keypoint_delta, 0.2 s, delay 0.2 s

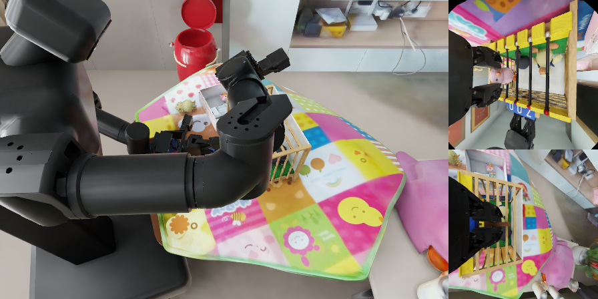R 143 662 585, 47 87 15, 31 0 -95, 12. L 37 766 511, 99 0 -11, 0 -100 0, 40. Camera 915, 0 83 56, 100 0 0

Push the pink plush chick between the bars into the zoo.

R498500501502502488495501512 L510500510500541509500460510
